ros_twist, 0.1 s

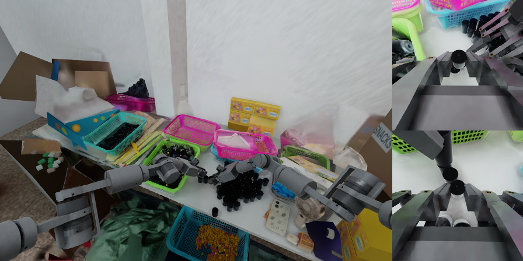R 753 -99 36, 36 49 -80, 80 -59 0, 25. L 761 -41 92, 47 -50 -73, -73 -69 0, 25. Base. Camera 101 0 872, 79 -1 -61, -1 -100 0

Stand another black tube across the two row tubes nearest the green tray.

right_twist: {linear: {x: 0.000, y: 0.000, z: 0.000}, angular: {x: 0.00, y: 0.00, z: 0.00}}
right_gripper: {position: 0.019}
left_twist: {linear: {x: 0.003, y: 0.000, z: -0.024}, angular: {x: 0.00, y: 0.00, z: 0.00}}
left_gripper: {position: 0.020}
cmd_vel: {linear: {x: 0.000, y: 0.000}, angular: {z: 0.00}}
